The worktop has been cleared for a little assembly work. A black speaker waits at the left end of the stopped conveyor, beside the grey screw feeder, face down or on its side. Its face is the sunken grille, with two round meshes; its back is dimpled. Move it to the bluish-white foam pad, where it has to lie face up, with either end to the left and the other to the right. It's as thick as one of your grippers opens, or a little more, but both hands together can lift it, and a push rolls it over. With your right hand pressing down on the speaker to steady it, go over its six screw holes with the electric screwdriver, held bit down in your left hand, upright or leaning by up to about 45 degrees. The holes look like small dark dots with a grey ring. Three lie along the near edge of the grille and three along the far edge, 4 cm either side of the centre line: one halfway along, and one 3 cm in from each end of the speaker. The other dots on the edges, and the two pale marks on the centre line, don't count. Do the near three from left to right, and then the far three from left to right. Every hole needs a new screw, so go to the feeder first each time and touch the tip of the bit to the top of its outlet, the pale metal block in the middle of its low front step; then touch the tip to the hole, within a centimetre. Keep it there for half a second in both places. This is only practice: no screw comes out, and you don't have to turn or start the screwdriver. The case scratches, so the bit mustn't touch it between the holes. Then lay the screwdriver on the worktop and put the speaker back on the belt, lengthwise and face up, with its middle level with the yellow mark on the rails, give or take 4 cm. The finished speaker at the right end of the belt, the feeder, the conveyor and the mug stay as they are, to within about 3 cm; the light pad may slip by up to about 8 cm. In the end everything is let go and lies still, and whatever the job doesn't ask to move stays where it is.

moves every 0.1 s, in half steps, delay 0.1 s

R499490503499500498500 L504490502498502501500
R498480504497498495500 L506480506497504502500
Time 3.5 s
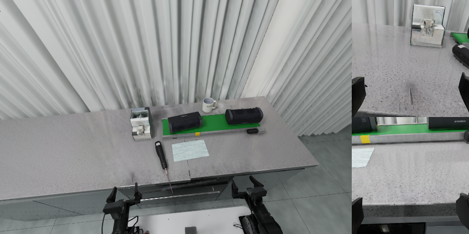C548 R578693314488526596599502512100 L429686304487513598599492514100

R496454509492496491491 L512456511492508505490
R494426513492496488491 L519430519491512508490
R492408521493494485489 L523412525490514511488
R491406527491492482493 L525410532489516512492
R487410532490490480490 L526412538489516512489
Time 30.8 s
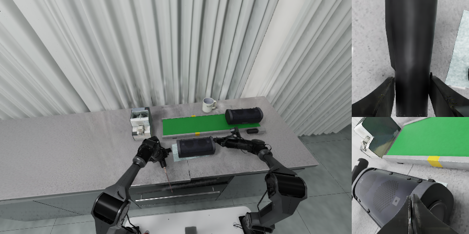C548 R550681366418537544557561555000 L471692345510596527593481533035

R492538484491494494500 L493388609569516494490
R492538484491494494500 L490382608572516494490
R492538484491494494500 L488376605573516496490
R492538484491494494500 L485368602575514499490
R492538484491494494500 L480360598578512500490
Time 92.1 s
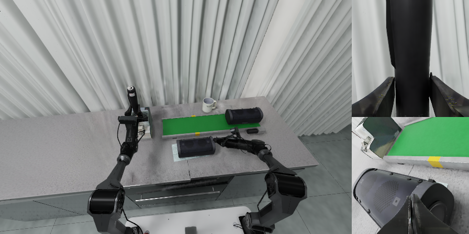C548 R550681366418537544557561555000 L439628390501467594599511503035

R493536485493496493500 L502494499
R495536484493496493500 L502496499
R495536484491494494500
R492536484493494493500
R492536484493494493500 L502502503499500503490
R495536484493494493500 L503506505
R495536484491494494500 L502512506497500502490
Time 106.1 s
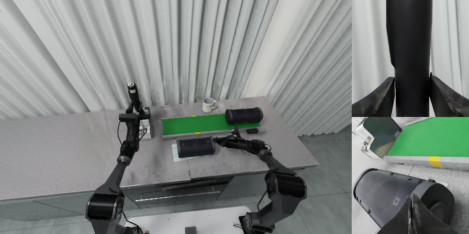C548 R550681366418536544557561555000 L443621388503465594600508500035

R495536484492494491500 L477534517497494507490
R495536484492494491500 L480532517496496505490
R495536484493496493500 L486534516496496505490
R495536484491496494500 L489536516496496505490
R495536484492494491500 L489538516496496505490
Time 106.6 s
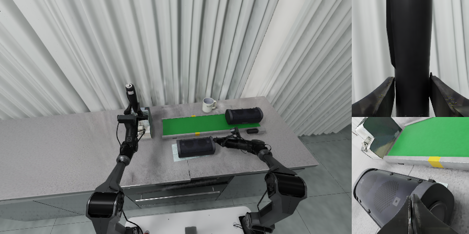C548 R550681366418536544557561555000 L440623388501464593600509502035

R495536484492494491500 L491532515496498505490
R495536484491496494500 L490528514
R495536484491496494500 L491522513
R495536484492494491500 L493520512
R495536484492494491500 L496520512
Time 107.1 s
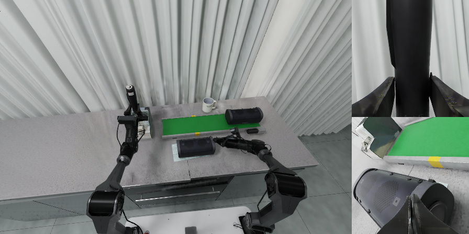C548 R550681366418536544557561555000 L439625389501464593599510503035

R495536484493496493500 L496522512
R495536484491496494500 L495518510
R495536484492494491500 L497512507
R495536484492494491500 L498504501
R495536484493496493500
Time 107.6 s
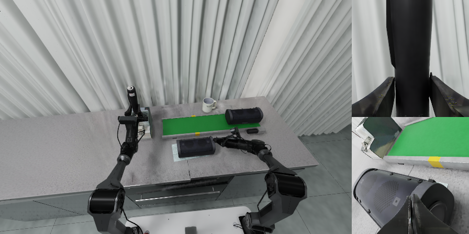C548 R550681366418536544557561555000 L439628390501466594599511503035

R495536484491496494500
R495536484492494491500
R495536484492494491500 L500500500
R495536484491496494500 L500502500497500499490
R495536484491496494500 L499506503
R495536484492494491500 L499510506
R495536484492494491500 L500514507496500500490
R495536484493496493500 L499520510493500500490
R495536484493496493500 L499522510493500500490
R495536484492494491500 L500524512493500500490
R495536484492494491500 L500526512491500501490
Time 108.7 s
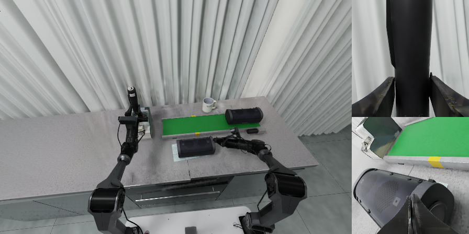C548 R550681366418536544557561555000 L439630391501467594599511503035

R495536484493496493500 L500526512491500501490
R495536484493496493500 L500524512491500501490
R495536484492494491500 L500524512491500501490
R495536484492494491500 L500526512491500501490
R495536484491496494500 L501530513490500499490
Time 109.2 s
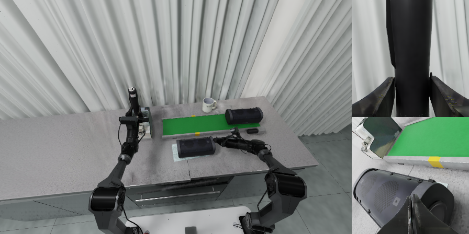C548 R550681366418536544557561555000 L439632392501468595599512503035

R495536484493496493500 L500500500500500500490
R495536484492494491500
R495536484492494491500
R495536484493496493500
R495536484493496493500 L499504503
R495536484492494491500 L499504503
R495536484492494491500 L501504502
R495536484493496493500 L499504503
R495536484493496493500 L499504503
R495536484492494491500 L501504502
R495536484492494491500
R495536484493496493500
R495536484491496494500
R495536484492494491500
R495536484492494491500
R495536484493496493500
R495536484493496493500 L501494497
R495536484492494491500 L500482493502500499490
R495536484492494491500 L506462487504502500490
R495536484491496494500 L512442481507504500490
R495536484493496493500 L532434480506508498490
R495536484492494491500 L555428479504512495490
R495536484492494491500 L574436482501518490490
R495536484491496494500 L590452485496522486490
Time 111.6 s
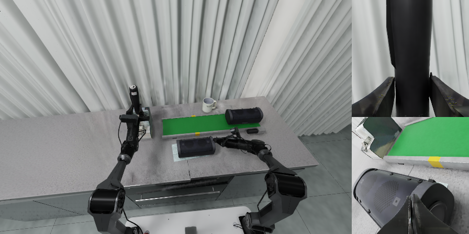C548 R550681366418536544557561555000 L444627391505470595599511498035

R495536484493496493500 L592466491493524481490
R495536484492494491500 L591472494490524480490
R495536484492494491500 L589474495490524478490
R495536484491496494500 L589476498490524478490
R495536484493496493500 L590480500489524479490
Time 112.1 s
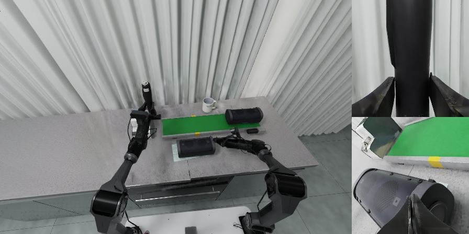C548 R550681366418536544557561555000 L461625392516476596599501484035

R495536484492494491500 L590482500487524480490
R495536484492494491500 L592482499487524480490
R495536484491496494500 L591478497489524479490
R495536484493496493500 L591476497490522478490
R495536484492494491500 L589472495490522478490
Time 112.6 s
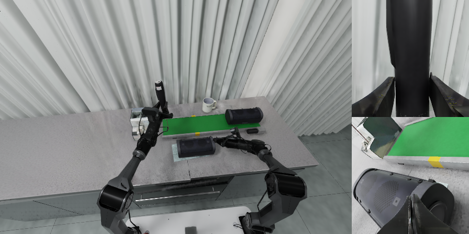C548 R550681366418536544557561555000 L479628394528486595595486470035

R495536484492494491500 L590470492490524478490
R495536484492496491500 L589466491490524478490
R495536484493496493500 L588466489492524479490
R495536484490494492500 L590464488494524483490
R495536484492494491500 L579474483499520484490
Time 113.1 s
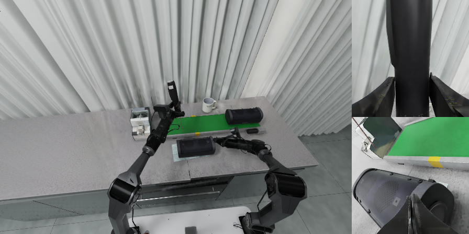C548 R550681366418536544557561555000 L497631396539493592587469461035

R495536484493496493500 L567480479503516486490
R495536484493494493500 L547476477506512491490
R495536484492494491500 L528472477511508491490
R495536484492496491500 L514464474513506491490
R495536484492496491500 L509460473516504492490
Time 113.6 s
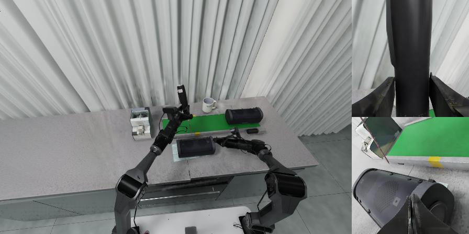C548 R550681366418536544557561555000 L509639396546497589582463456035

R495536484490494492500 L507462474515504493490
R495536484490494492500 L509462473515504493490
R495536484493496493500 L507460474513504494490
R495536484493494493500 L506460475513502494490
R495536484492494491500 L504460476513502494490
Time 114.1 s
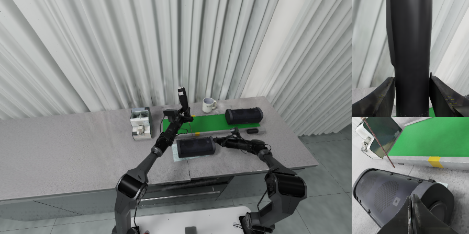C548 R550681366418536544557561555000 L510642395547496588581463455035

R495536484492496491500 L503460475513502494490
R495536484493496493500 L502456477513502494490
R495536484492494491500 L502450477513502494490
R495536484492494491500 L500444478513502494490
R495536484493496493500 L500442478513502494490
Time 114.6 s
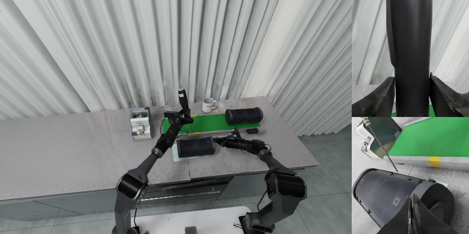C548 R550681366418536544557561555000 L510645395547495588581463455035

R495536484493496493500 L500444478513502494490
R495536484492494491500 L500444478513502494490
R495536484492494491500 L502448480511502495490
R495536484492496491500 L499456484510502496490
R495536484493496493500 L499472491506500498490
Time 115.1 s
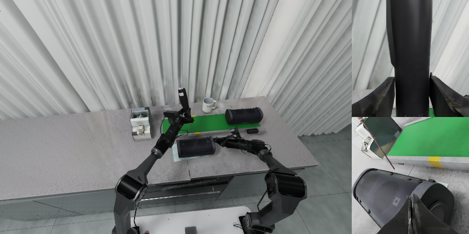C548 R550681366418536544557561555000 L510640393548492587580463453035

R495536484492494491500 L501490497
R495536484492494491500
R495536484493496493500 L501504502
R495536484493496493500 L499504503
R495536484492494491500 L499504503
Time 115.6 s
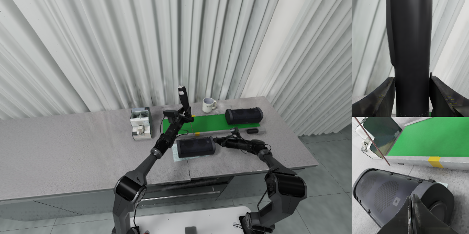C548 R550681366418536544557561555000 L510637392548489587580464452035

R495536484492494491500 L499504503
R495536484492496491500 L500508504
R495536484493496493500 L502512506
R495536484493496493500 L502516506494500499490
R495536484492494491500 L502520506493500500490
R495536484492494491500 L502522506490500499490
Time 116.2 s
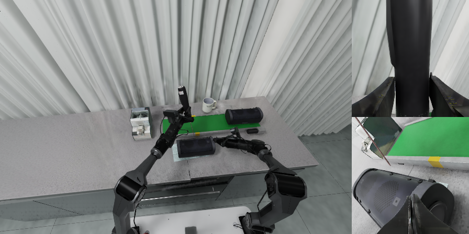C548 R550681366418536544557561555000 L510638392548489587580463452035

R495536484492496491500 L503524505488502500490
R495536484493496493500 L503526505487502499490
R495536484493494493500 L503526505487500499490
R495536484492494491500 L500526504488500500490
R495536484492494491500 L502526503489500502490
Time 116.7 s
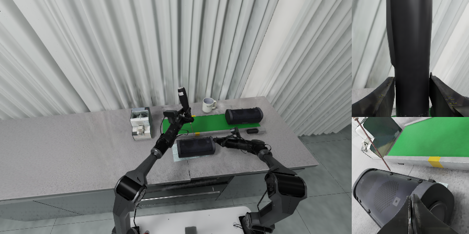C548 R550681366418536544557561555000 L510640393548494588579459454035

R495536484493496493500 L502526503488500500490
R495536484493496493500 L502526503488502500490
R495536484492494491500 L500500500500500500490
R495536484492494491500
R495536484493496493500
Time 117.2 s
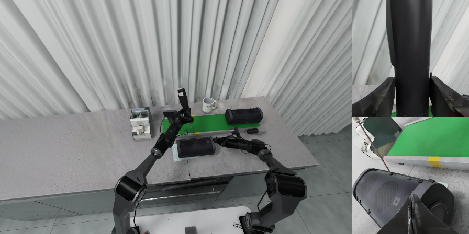C548 R550681366418536544557561555000 L510641393547496588579459455035

R495536484493496493500
R495536484492494491500 L502504499
R495536484492494491500 L500506500497500499490
R495536484492496491500 L500506500
R495536484493496493500 L500506500
R495536484492494491500 L500506500
R495536484492494491500 L502504499
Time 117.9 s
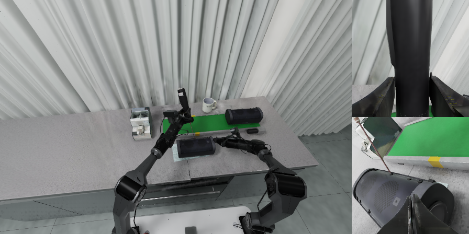C548 R550681366418536544557561555000 L510641393547496588579459455035

R495536484493496493500 L502506499
R495536484493496493500 L500504500
R495536484492494491500 L502504499
R495536484492494491500 L502504499
R495536484492496491500 L502496499503500501490
R495536484493496493500 L502488499508500502490
R495536484492494491500 L500466500512500504490
R495536484492494491500 L498444501517500504490
R495536484493496493500 L484426505515496505490
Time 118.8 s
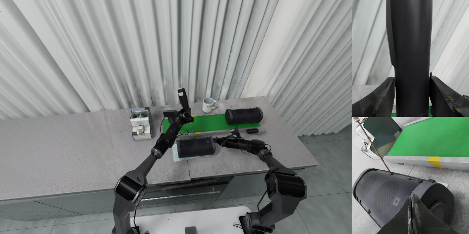C548 R550681366418536544557561555000 L510640393547495588579459455035

R495536484492496491500 L472422508510494505490
R495536484492494491500 L448440507508488509490
R495536484492494491500 L426454507509484511490
R495536484493496493500 L408468504513478513490
R495536484493496493500 L401478501514476515490
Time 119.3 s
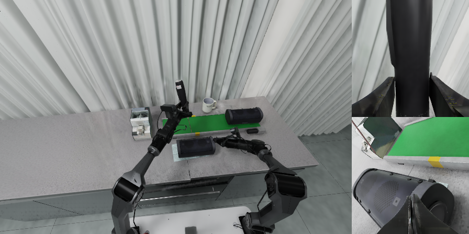C548 R550681366418536544557561555000 L503627393543490590584467456035

R495536484492494491500 L399488498516476518490
R495536484492494491500 L401490497518476517490
R495536484493496493500 L402490496521474518490
R495536484493496493500 L402488496521474518490
R495536484492494491500 L402488496521474518490
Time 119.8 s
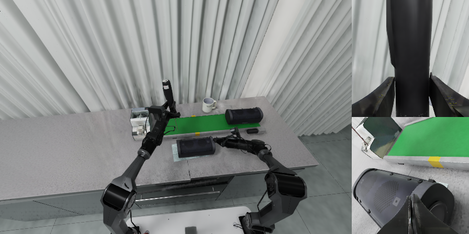C548 R550681366418536544557561555000 L485626392531486594592481466035

R495536484492494491500 L402490498518476517490
R495536484492496491500 L402492498518476517490
R495536484493496493500 L404496497517476520490
R495536484492494491500 L407498495518474521490
R495536484492494491500 L408500497518476521490
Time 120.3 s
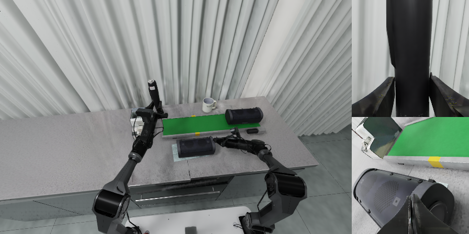C548 R550681366418536544557561555000 L466623390518477596598494480035

R495536484493496493500 L408502497516476521490
R495536484493496493500 L409502499516476521490
R495536484492494491500 L415506500515476519490
R495536484492494491500 L426510502511480517490
R495536484492496491500 L437514505509484513490
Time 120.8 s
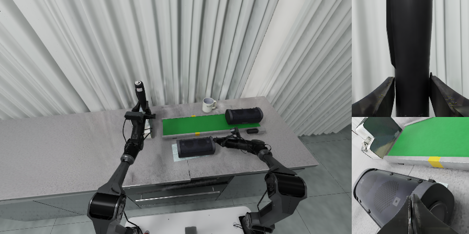C548 R550681366418536544557561555000 L449621389507467594600506495035

R495536484493496493500 L449524506504488510490
R495536484493494493500 L460530509502490506490
R495536484492494491500 L468534513499492506490
R495536484492496491500 L474536514496494505490
R495536484493496493500 L475538516496494505490
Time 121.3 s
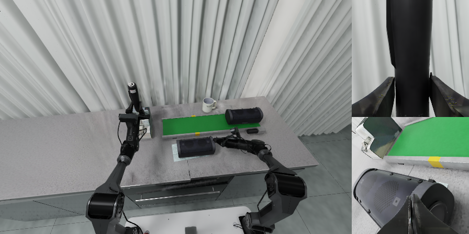C548 R550681366418536544557561555000 L443621388503463593600509500035

R495536484492496491500 L479540518495494503490
R495536484492494491500 L481544519495496503490
R495536484492494491500 L484548520493496504490
R495536484493496493500 L484550520492496503490
R495536484493496493500 L486546519492498503490
